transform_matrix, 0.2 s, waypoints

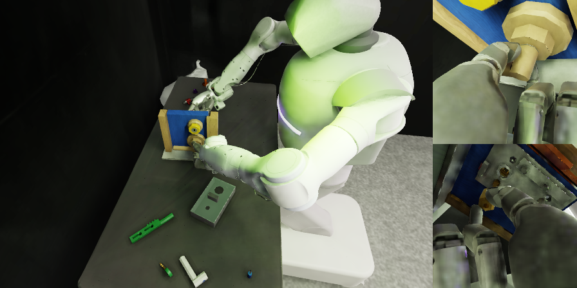R 495 -145 80, 2 89 -45, -98 11 17, 14, tips -47 -80 195, -46 -101 195, -29 -73 101, -9 -76 96, 11 -84 87. L 491 21 82, 37 -92 -12, -15 6 -99, 16, tips -42 84 192, -44 113 194, -23 80 98, -2 81 92, 15 86 84. Camera 364 727 826, 4 -70 -72, -100 -5 0
right matrix: -0.204 -0.979 0.019 0.495 -0.434 0.107 0.894 -0.145 -0.878 0.174 -0.447 0.080; gripper: 0.014; thumb: -0.047 -0.080 0.195; index: -0.046 -0.101 0.195; middle: -0.029 -0.073 0.101; ring: -0.009 -0.076 0.096; little: 0.011 -0.084 0.087
left matrix: -0.915 -0.152 0.373 0.491 -0.385 0.063 -0.921 0.021 0.117 -0.986 -0.117 0.082; gripper: 0.016; thumb: -0.042 0.084 0.192; index: -0.044 0.113 0.194; middle: -0.023 0.080 0.098; ring: -0.002 0.081 0.092; little: 0.015 0.086 0.084

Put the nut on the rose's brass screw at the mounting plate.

right matrix: -0.197 -0.980 0.010 0.499 -0.410 0.092 0.907 -0.135 -0.891 0.174 -0.420 0.080; gripper: 0.000; thumb: -0.047 -0.079 0.195; index: -0.045 -0.101 0.195
left matrix: -0.915 -0.152 0.372 0.491 -0.385 0.063 -0.921 0.021 0.117 -0.986 -0.117 0.082; gripper: 0.000; index: -0.044 0.112 0.194
